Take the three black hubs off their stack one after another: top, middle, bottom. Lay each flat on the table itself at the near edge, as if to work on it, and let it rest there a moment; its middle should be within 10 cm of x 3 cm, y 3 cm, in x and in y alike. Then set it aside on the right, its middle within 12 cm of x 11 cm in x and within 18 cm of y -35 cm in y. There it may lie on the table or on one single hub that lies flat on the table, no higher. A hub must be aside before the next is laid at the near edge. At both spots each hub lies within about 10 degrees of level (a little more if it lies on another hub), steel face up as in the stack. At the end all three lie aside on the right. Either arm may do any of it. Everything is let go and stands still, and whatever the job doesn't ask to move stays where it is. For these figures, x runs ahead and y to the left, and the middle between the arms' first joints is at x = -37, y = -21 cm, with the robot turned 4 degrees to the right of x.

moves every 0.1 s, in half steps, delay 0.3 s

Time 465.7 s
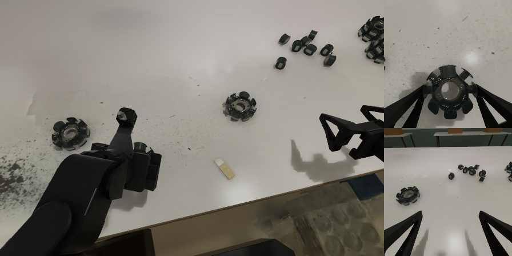C561 R581588309480538590598500522099e619597199 L470605287508589545598501482085e427554199

L519538490
L519534488
L519530488
L519526488
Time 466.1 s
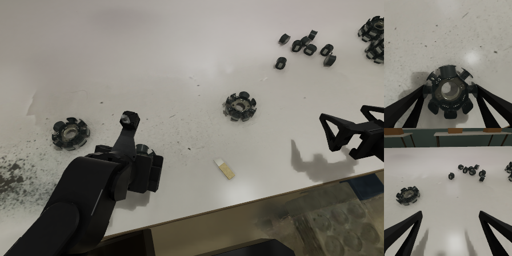C561 R581588309480538590598500522099e619597199 L470608287507589545598501482085e428555199

L519524490
L519526488496504498517
L519524490496504498517
L515522491496502498514
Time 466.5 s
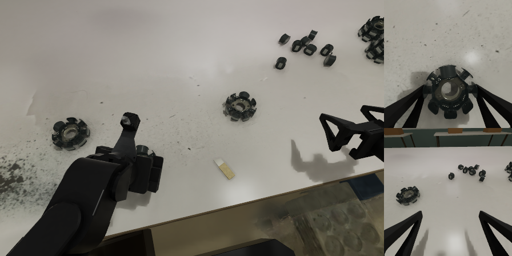C561 R581588309480538590598500522099e619597199 L470609287507589544598501482085e428555199

L507516491
L501512494
L500506496
hold
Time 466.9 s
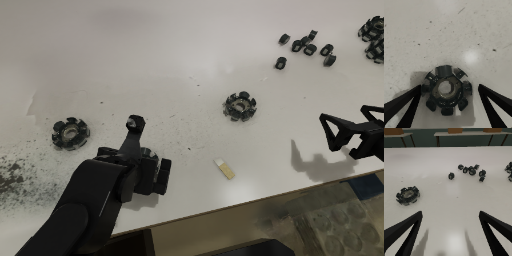C561 R581588309480538590598500522099e619597199 L472611286508590544598500481100e429556199

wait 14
L494498503
L488500503
L486498503
L484498503
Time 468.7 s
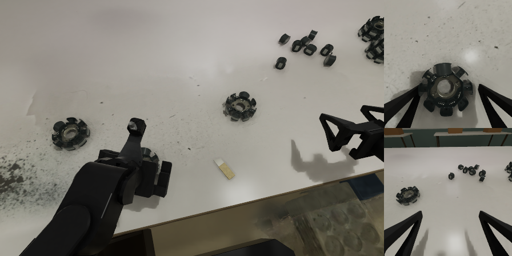C561 R581588309480538590598500522099e619597199 L472612285509590543598500481100e429557199

L488496503
L488496503
L488496503
L488496503
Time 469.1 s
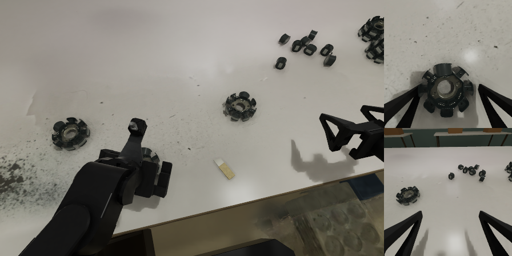C561 R581588309480538590598500522099e619597199 L472612286509590543598500480100e429557199

L488496503
L490496503
L492498501
L494498501
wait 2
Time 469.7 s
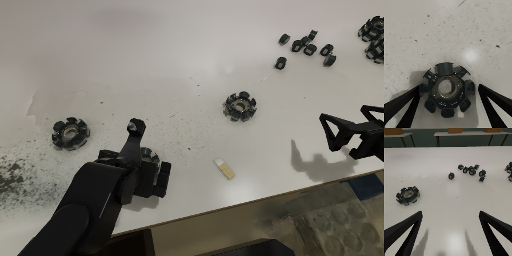C561 R581588309480538590598500522099e619597199 L472613285509590542598500480100e429557199

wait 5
L500498500500500500471
L500498500500500500471
L500498502500500500484
L500498502500500500487
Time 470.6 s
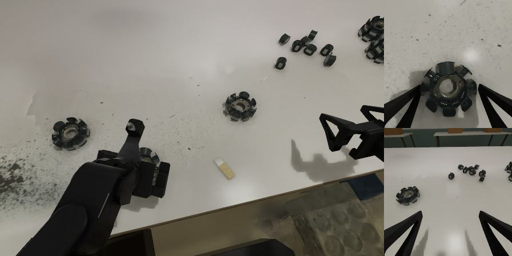C561 R581588309480538590598500522099e619597199 L471613285509590542598500480093e429557199

L502498502500500500487
L502498502500500500487
L502492502
L502486502
L506474503
L508462505
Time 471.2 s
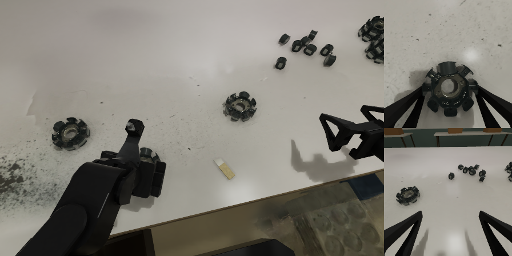C561 R581588309480538590598500522099e619597199 L471613285508590542598500480085e429556199

L519454508
L525454510506502499490
L521468508506502499490
L517480507506504497490
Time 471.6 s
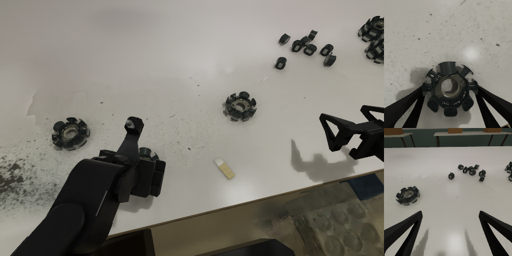C561 R581588309480538590598500522099e619597199 L472609285508591540598500481085e428555199

L513488507
L510490505
L508490505
L510490505
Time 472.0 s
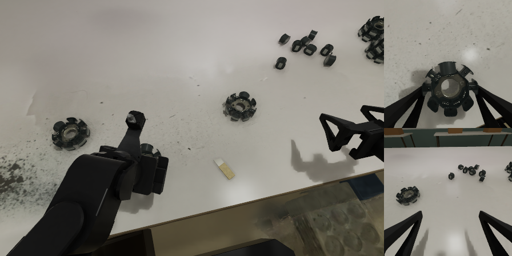C561 R581588309480538590598500522099e619597199 L473606285508591541598500481085e428555200

L508490505
L504492504
L502496504
hold
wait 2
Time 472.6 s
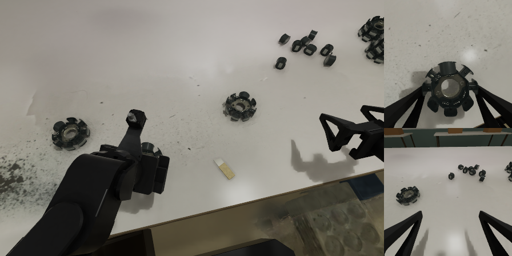C561 R581588309480538590598500522099e619597199 L474605285509591542598500480085e428555200

L516498505
L531498507500504500490
L559498509500510498490
L571502510498510498490
L581506507496512498490
L583508507498514498490
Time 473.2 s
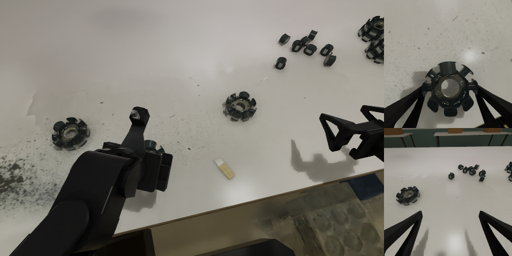C561 R581588309480538590598500522099e619597199 L476604287509590543598500480085e430556202

L579506507498512498490
L575504508498510500490
L579504509498512500490
L579506509498512498490
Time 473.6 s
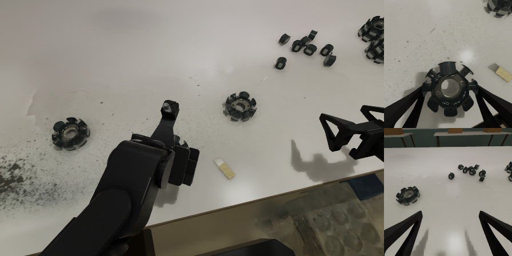C561 R581588309480538590598500522099e619597199 L490604290512590542596499473085e435560209

L575510508496510500490
L571512508496510500490
L573512508496512500490
L571510510496510500490
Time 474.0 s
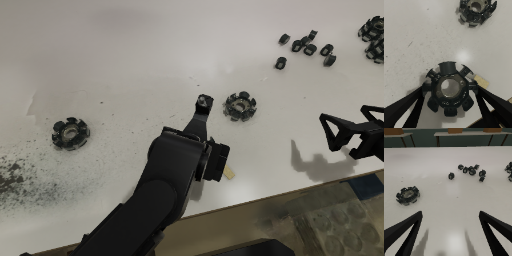C561 R581588309480538590598500522099e619597199 L504602292516590542594499467085e442563217

L571510510496510500490
L571512510496510502490
L571520508496510502490
L567522506496510502490
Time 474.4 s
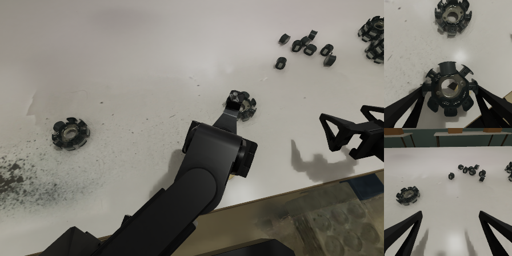C561 R581588309480538590598500522099e619597199 L518602295520590540592498460085e451565224

L542522502496506502490
L528526502498504502490
L522532502498504502490e516496517
L528536498496506502490e520496518
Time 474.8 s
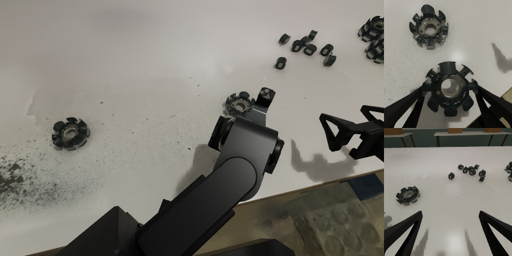C561 R581588309480538590598500522099e619597199 L531603297522590538589497455085e459566231

L524528496494506503490
L514524499
L508526497
L507528493
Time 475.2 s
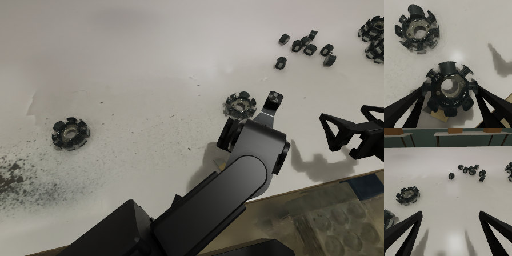C561 R581588309480538590598500522099e619597199 L535607298523590538588497453085e462566233

L507528491
L509530487
L509534487
L509532485
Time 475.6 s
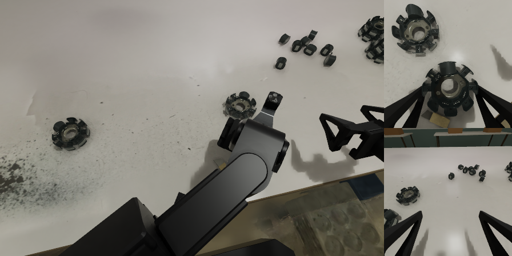C561 R581588309480538590598500522099e619597199 L535609299523590538588498453085e463566234

L509528483
L509524483
L509524483
L509524483
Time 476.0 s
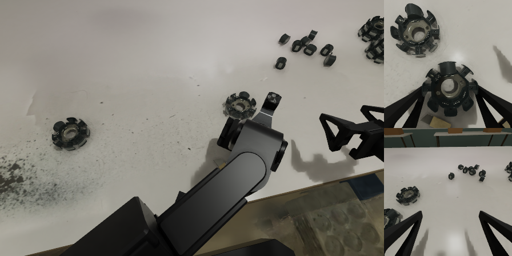C561 R581588309480538590598500522099e619597199 L535610300522589539588498453085e463567234

L509522483496502500517
L507518485496502500517
L503510492498500500513
L500506496
L499506494
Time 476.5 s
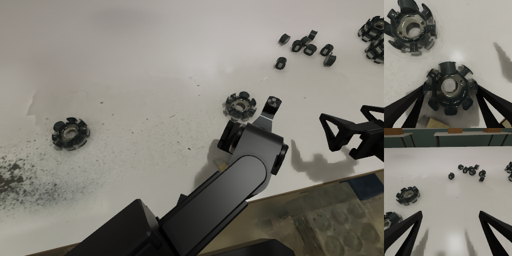C561 R581588309480538590598500522099e619597199 L536612299523590538588498453093e464567234

L500506496
L500504498
hold
hold
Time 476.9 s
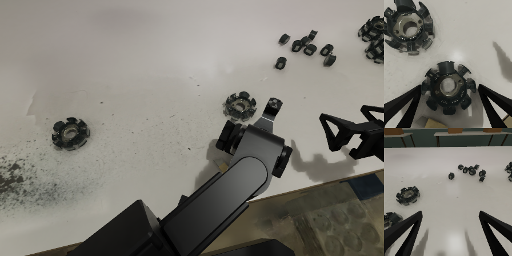C561 R581588309480538590598500522099e619597199 L537612298523590537588498452099e464568233

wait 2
L494494503
L488488505
L483474510
L479462512
L473440514
L463424517504496502500
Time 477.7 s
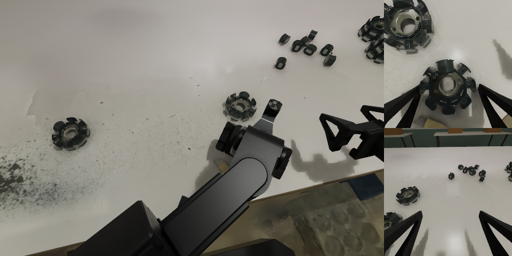C561 R581588309480538590598500522099e619597199 L537613297522591535588497452099e464567234

L439432519506488501500
L425450517508486499500
L410472508504484502500
L406478506504482502500
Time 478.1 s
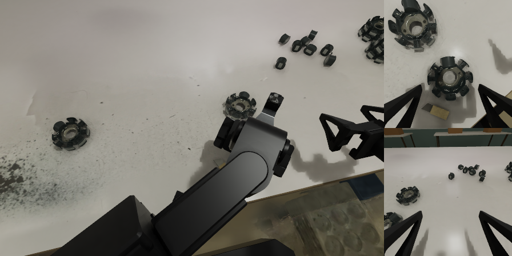C561 R581588309480538590598500522099e619597199 L533604298521591535588498453099e460564234

L412478508504482500500
L414482503504484500500e447474472
L412488502502484502500e447474470
L408486502502484504500
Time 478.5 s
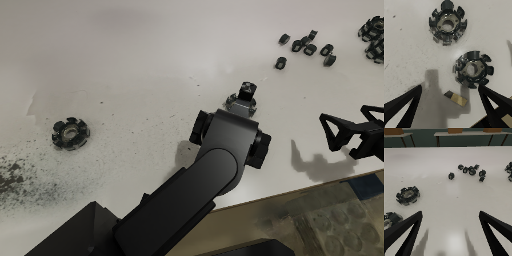C561 R581588309480538590598500522099e619597199 L518601299516591539593499463099e452561230

L414484503504484502500
L412478506504482502500
L412484502502482502500
L412488502502484502500
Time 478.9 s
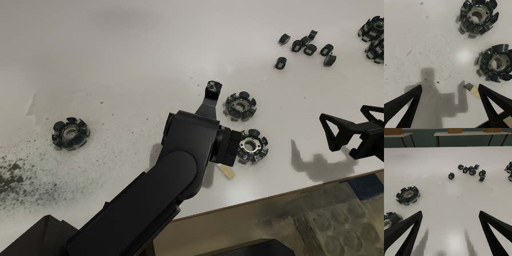C561 R581588309480538590598500522099e619597199 L505601299512591540596500471099e445558225

L412488500502484500500
L406488500502482502500
L404490500502480502500
L406492500502480502500
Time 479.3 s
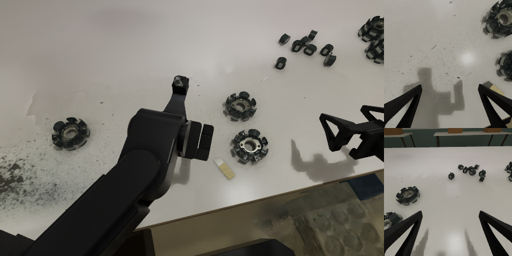C561 R581588309480538590598500522099e619597199 L491599299508591542598501481099e438556220

L406492500502480504500
L404490500502482502500
L404488500502482502500
L400488499500480504500
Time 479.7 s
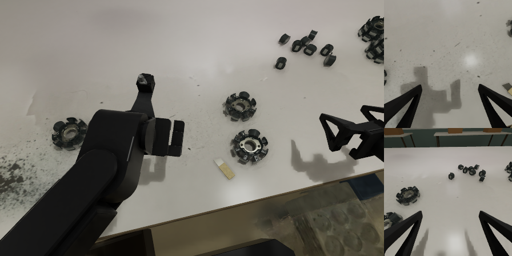C561 R581588309480538590598500522099e619597199 L476598300503590543600501491099e433553214

L403490498500480502500
L404488500502480504500
L402488499502480504500
L402488499502482502500
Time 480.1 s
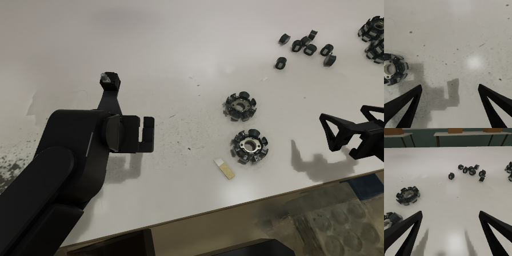C561 R581588309480538590598500522099e619597199 L460598300497590543600502503099e429550209

L402488499502482502500
L400488499502480504500
L406488502502480504500
L416488503502484502500e493496489
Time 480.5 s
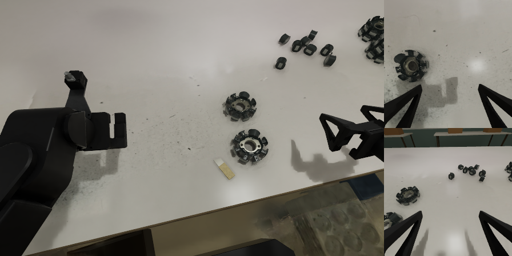C561 R581588309480538590598500522099e619597199 L445598300492590543599503513099e426547206

L430488504502486502500e495498490
L440494507504488502500
L458506506502492502500
L462504505500492502500
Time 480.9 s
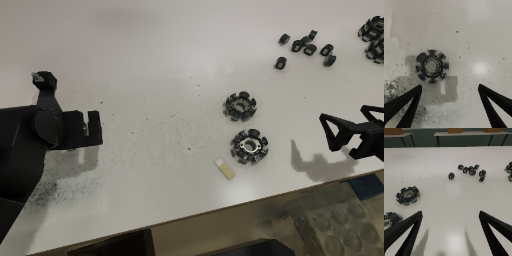C561 R581588309480538590598500522099e619597199 L432597301487590543598503522099e425546205

L473500508
L481498510
L489494511
L491494513
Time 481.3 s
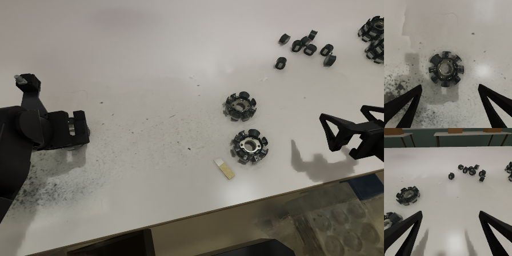C561 R581588309480538590598500522099e619597199 L426601300485590541597505525099e425546204

L493496517
L495498516
L495494516
L495486512
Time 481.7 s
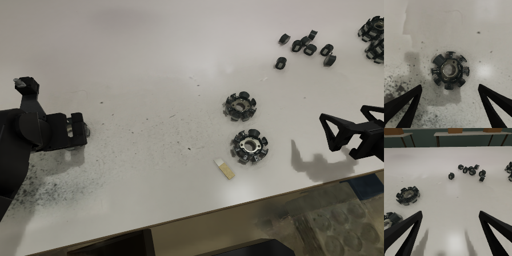C561 R581588309480538590598500522099e619597199 L424603301484590540597505526099e425547205

L495482512
L497480512
L497480512
L497482512
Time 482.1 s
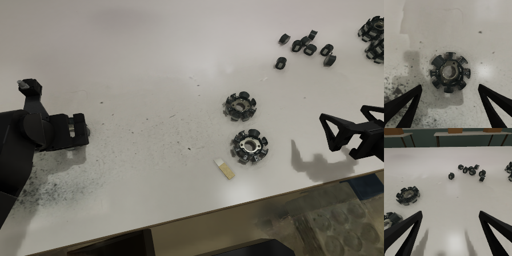C561 R581588309480538590598500522099e619597199 L424605301485590540596505526099e426547206

L499486508
L498494504
hold
hold
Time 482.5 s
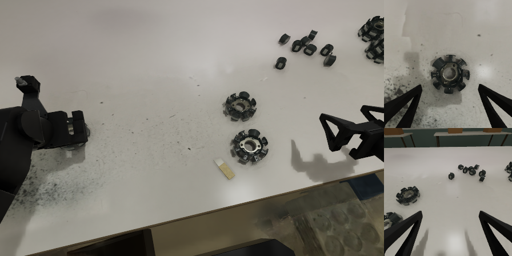C561 R581588309480538590598500522099e619597199 L424603303484590541596505526099e426547206

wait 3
L499508506
L497514510
L499518510
L498514504
L496514502
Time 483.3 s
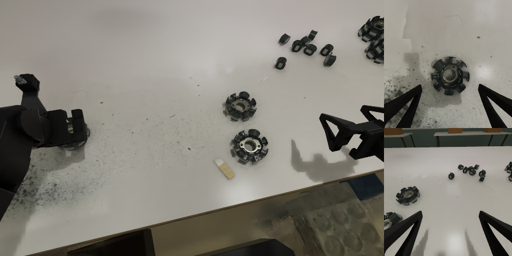C561 R581588309480538590598500522099e619597199 L424603304485589542597504526099e426547207

L496516504
L497518506
L499516506
L498510502
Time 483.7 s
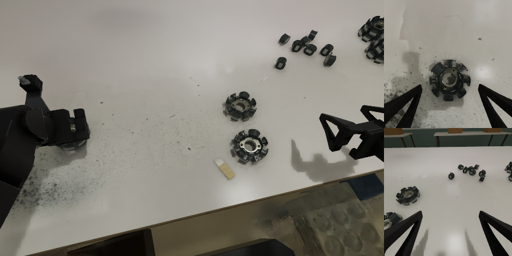C561 R581588309480538590598500522099e619597199 L423606305485589543596504526099e427548209

L498504498
hold
hold
L498508500
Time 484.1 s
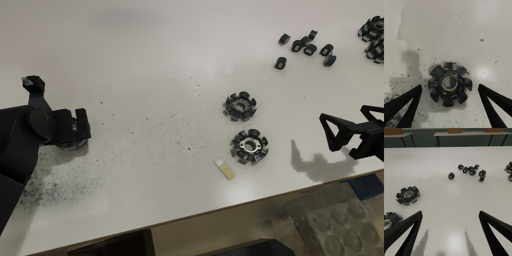C561 R581588309480538590598500522099e619597199 L423607306485589543596504527099e428549210

L496514502
L498522502
L500526502
L500524502
L498524500
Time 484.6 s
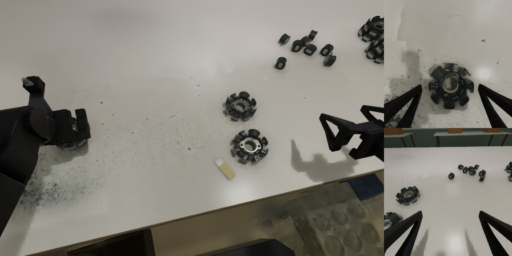C561 R581588309480538590598500522099e619597199 L422608307485589543596504527099e429549210

L498516498498498502471
L500508498498498502471
L504504498498502500484
L504506498498502500487
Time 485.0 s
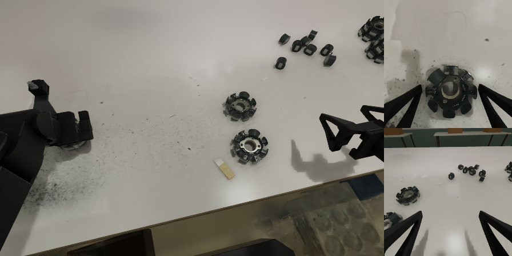C561 R581588309480538590598500522099e619597199 L422611308485589543596504527093e430550212

L502504498500500500487
L502504498498500500487
L504498498
L504490498
L506474497
L506460497
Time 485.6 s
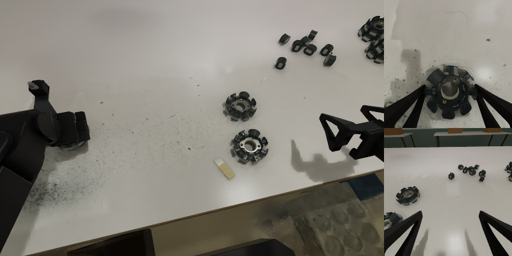C561 R581588309480538590598500522099e619597199 L422612308484589543596504527084e430550212

L512448499
L506442495
L498454496506500503490
L492470501506502501490
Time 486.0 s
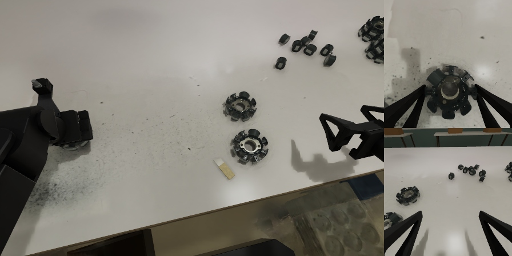C561 R581588309480538590598500522099e619597199 L425609307486590540596504527084e430550212

L488484499
L484486497
L482488496
L482486496
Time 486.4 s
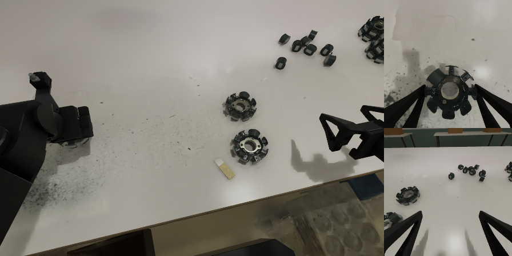C561 R581588309480538590598500522099e619597199 L427605307486590541597504526084e429549210

L488488497
L496492500
L502494504
L500496502
